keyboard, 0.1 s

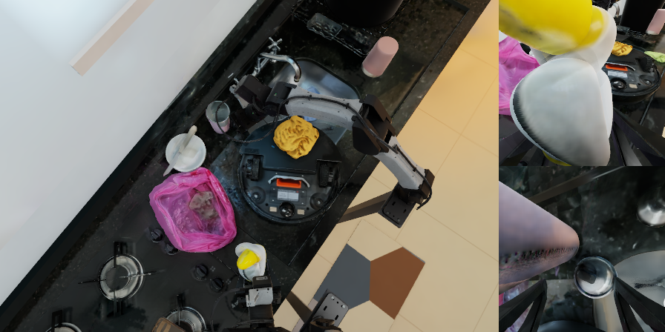R -30 939 418, -48 88 8, 68 31 66, 77. L 16 822 -46, -10 35 93, 99 -2 11, 64. Camera 1135, 0 96 27, 100 0 0

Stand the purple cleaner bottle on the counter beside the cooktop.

R> d1 f4 w1 l1 L> z30
